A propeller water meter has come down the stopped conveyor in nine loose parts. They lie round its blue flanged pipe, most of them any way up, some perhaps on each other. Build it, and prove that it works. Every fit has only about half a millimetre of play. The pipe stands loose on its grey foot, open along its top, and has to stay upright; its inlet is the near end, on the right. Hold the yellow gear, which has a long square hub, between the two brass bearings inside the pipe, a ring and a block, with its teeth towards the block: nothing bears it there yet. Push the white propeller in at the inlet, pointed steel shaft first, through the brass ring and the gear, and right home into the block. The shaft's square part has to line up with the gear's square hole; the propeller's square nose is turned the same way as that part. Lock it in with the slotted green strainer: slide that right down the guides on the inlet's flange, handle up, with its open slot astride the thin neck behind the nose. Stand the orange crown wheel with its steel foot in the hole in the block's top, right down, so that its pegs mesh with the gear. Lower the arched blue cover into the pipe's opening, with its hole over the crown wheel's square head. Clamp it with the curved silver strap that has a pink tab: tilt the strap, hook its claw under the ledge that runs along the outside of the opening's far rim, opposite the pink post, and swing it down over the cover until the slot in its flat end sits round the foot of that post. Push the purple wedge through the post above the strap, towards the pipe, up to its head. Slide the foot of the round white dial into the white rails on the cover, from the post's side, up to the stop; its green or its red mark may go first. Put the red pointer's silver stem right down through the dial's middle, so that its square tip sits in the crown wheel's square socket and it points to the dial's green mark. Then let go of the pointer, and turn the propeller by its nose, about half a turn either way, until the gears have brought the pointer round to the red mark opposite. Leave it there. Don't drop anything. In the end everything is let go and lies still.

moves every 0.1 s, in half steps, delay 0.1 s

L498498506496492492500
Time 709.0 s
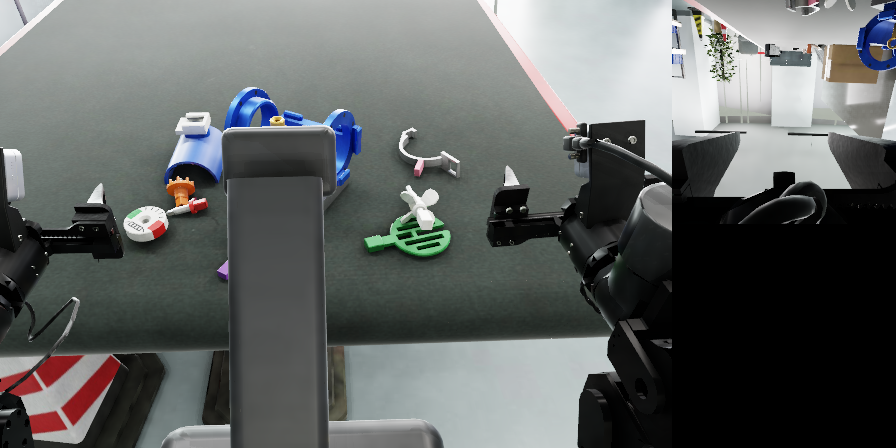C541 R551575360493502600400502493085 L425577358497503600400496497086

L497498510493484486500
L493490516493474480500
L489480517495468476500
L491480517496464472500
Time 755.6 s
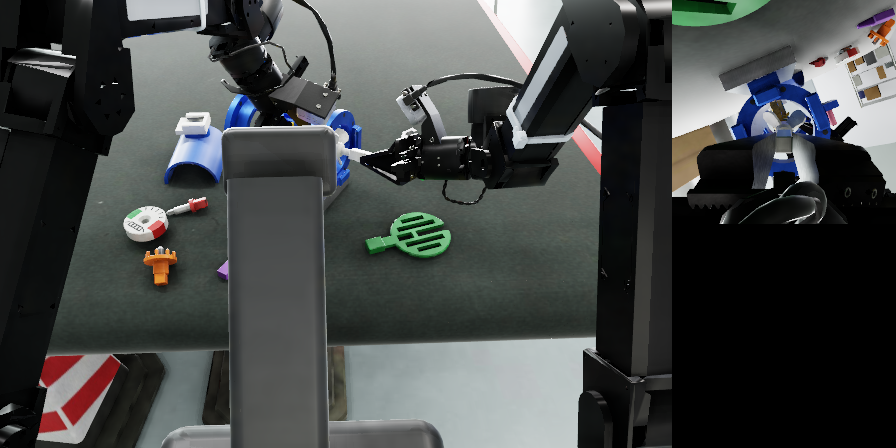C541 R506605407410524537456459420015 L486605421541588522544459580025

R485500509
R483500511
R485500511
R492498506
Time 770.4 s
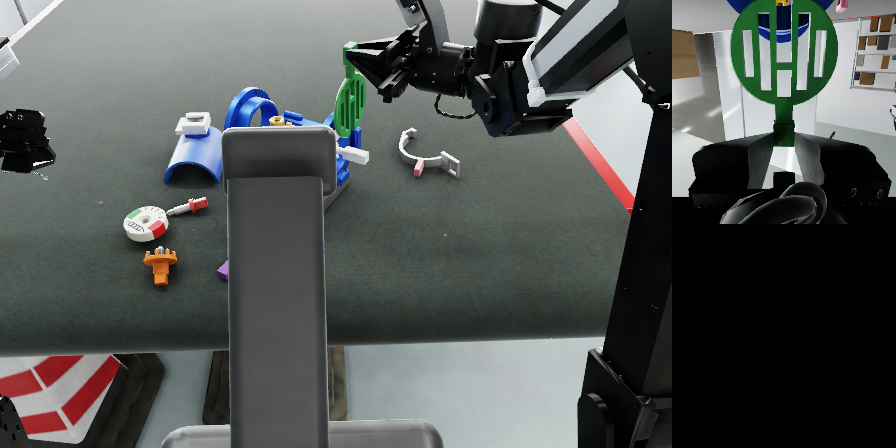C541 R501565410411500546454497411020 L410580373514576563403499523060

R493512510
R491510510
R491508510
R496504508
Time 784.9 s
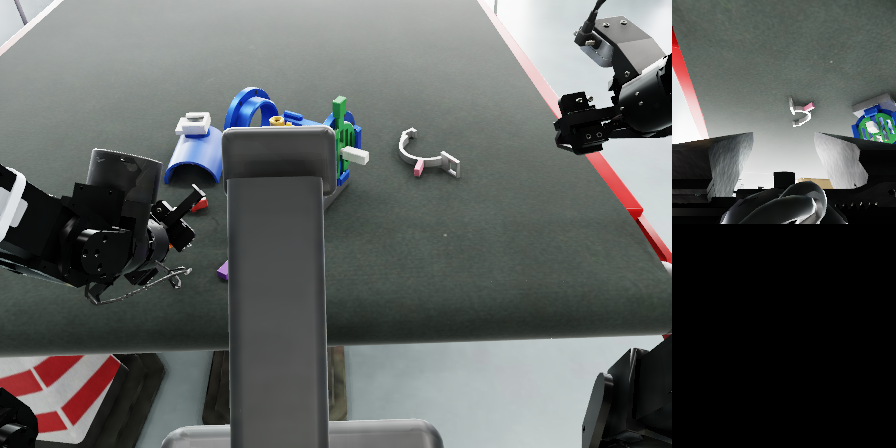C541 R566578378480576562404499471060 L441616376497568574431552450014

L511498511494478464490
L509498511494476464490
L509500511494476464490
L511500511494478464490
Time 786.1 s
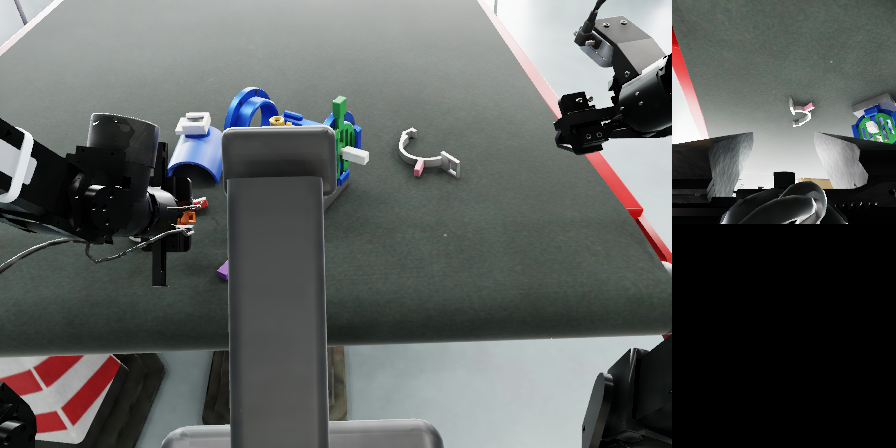C541 R566578378480576562404499471060 L448613384513569571507571430014

L511496513496478464490
L511494515496478462490
L511494515496478462490
L511494515496478464490
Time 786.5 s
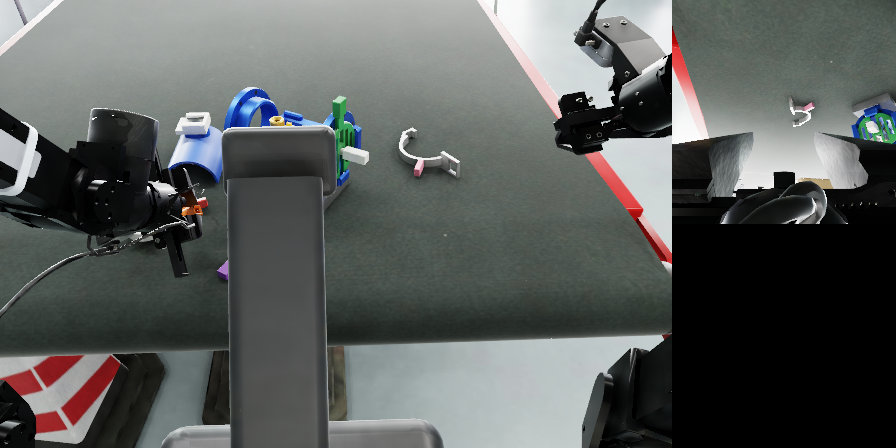C541 R566578378480576562404499471060 L450612387518567572531566431014

L511494515496478464490
L511494515494478464490
L511494515496478462490
L511496515496478462490
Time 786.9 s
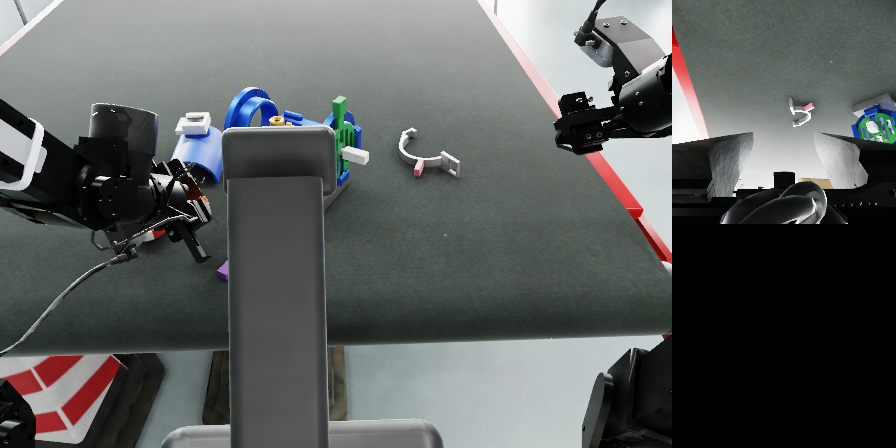C541 R566578378480576562404499471060 L453610390522564574554555437014

L511496515496478464490
L509506513496482470490
L509516511496486474490
L508526504497492484490
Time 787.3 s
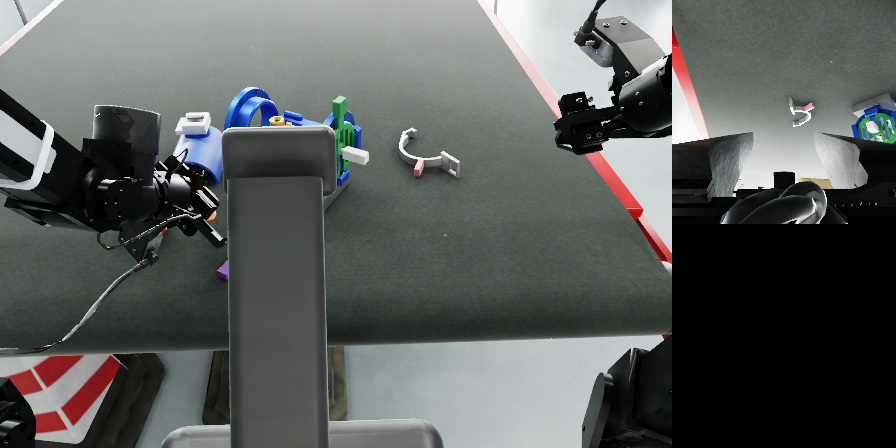C541 R566578378480576562404499471060 L454610392524560576572542444014

L506530500498498492490
L504528498
L502518498
L502516496
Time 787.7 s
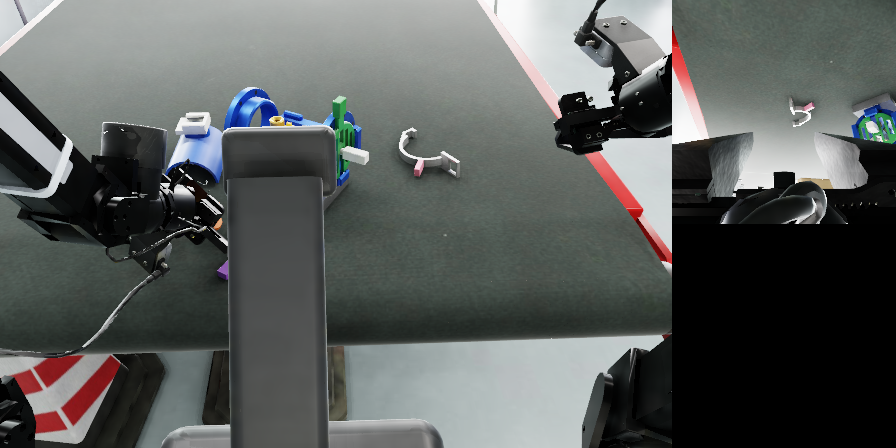C541 R566578378480576562404499471060 L455614393525560577574540446014

L502520496
L502516496
L502514496
L502516496
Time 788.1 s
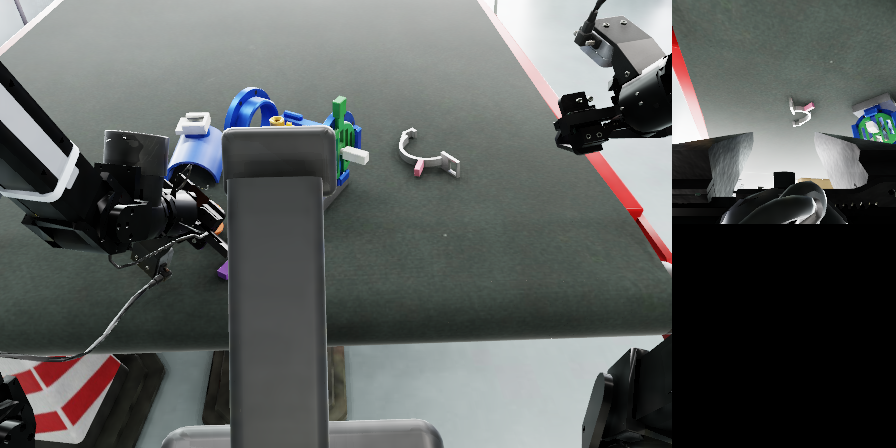C541 R566578378480576562404499471060 L455616393525559577574540446014

L502518494
L502516496
L502512496
L502510496
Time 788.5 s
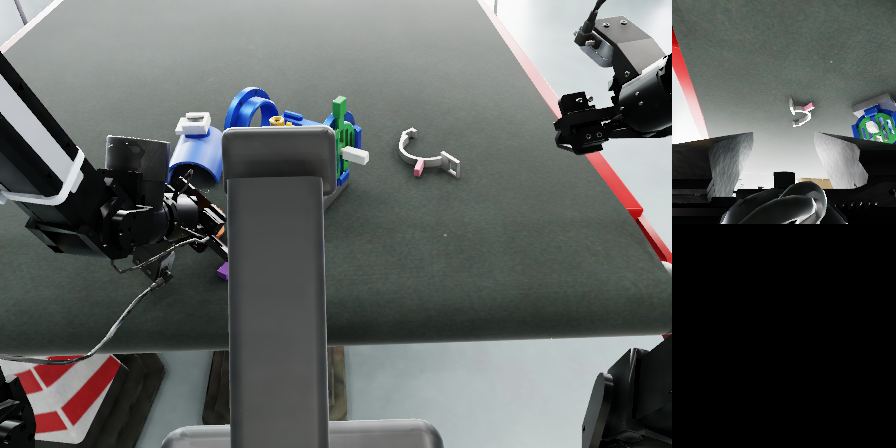C541 R566578378480576562404499471060 L455618393525559577574540446014

L502508496
L502508494
L502506494
L502506494
L502506496
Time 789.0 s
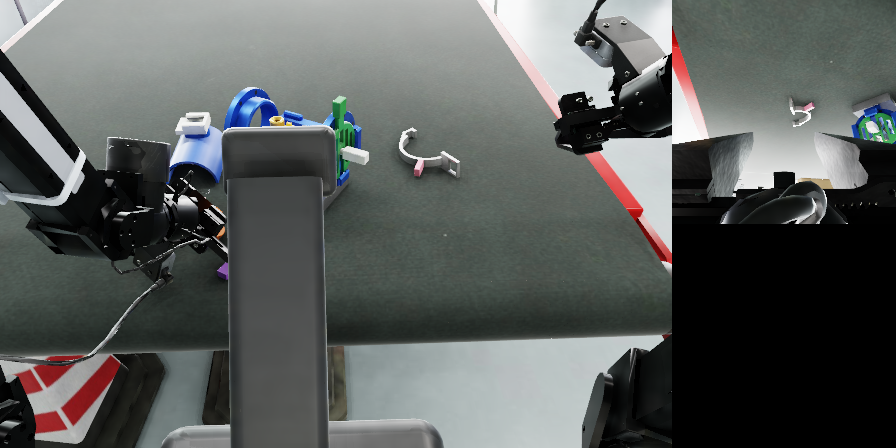C541 R566578378480576562404499471060 L455618393525559576574539445014

L500506496
L500504496
hold
L500504498
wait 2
L500500500498500500514
L500500500500500500512
L500500500500500500509
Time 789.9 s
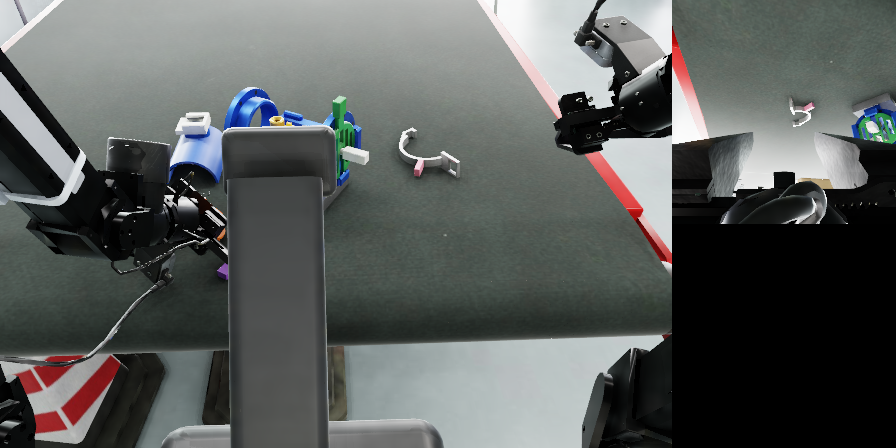C541 R566578378480576562404499471060 L455619392526561575573538444025

L500494504
L494482492
L491472477
L484462469496504498500
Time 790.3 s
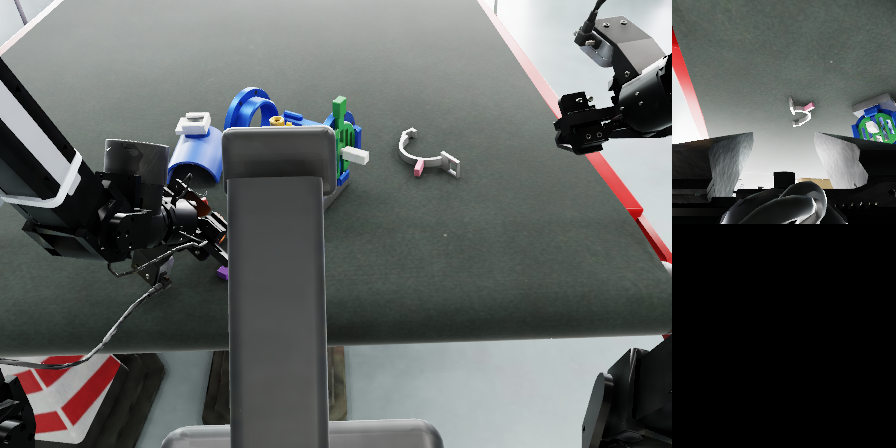C541 R566578378480576562404499471060 L455617390526560575573539444025

L480460465490508495500
L478470473483516491500
L483482481477522489500
L494496496483518491509
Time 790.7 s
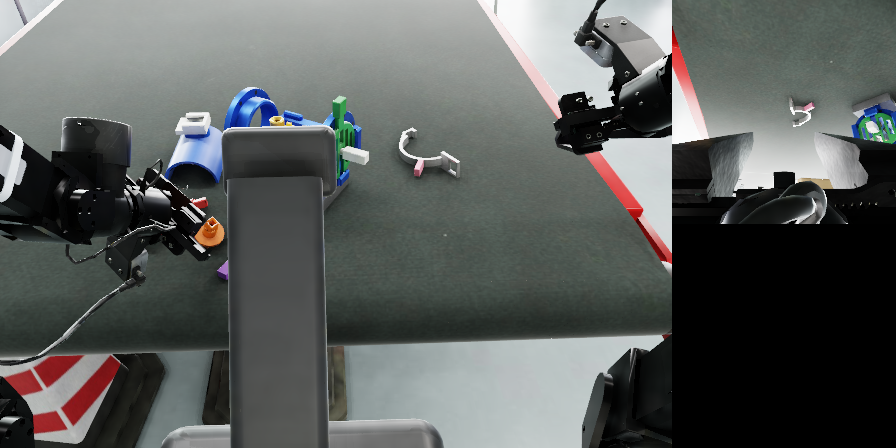C541 R566578378480576562404499471060 L450611385535566567571528435025

L506504504490510495509
L507506510496506498505
L503502516
L503502518500504498500
